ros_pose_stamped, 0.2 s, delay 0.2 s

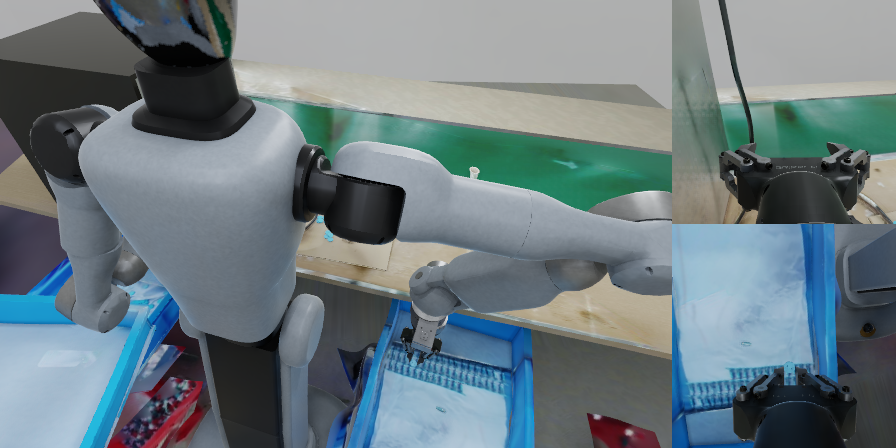R 114 -347 -43, 1 2 -100, 10 99 2, 16. L 541 226 188, 95 -13 -29, -14 -99 -1, 102. Camera -384 -290 862, 70 21 -68, 28 -96 0
right_pose: {position: {x: 0.1140, y: -0.3471, z: -0.0428}, orientation: {x: 0.052, y: 0.999, z: 0.008, w: 0.004}}
right_gripper: {position: 0.0159}
left_pose: {position: {x: 0.5407, y: 0.2261, z: 0.1878}, orientation: {x: 0.801, y: -0.058, z: 0.595, w: 0.040}}
left_gripper: {position: 0.1018}

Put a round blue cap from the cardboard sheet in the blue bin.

right_pose: {position: {x: 0.0665, y: -0.4089, z: -0.1493}, orientation: {x: 0.053, y: 0.999, z: -0.001, w: -0.003}}
right_gripper: {position: 0.0109}
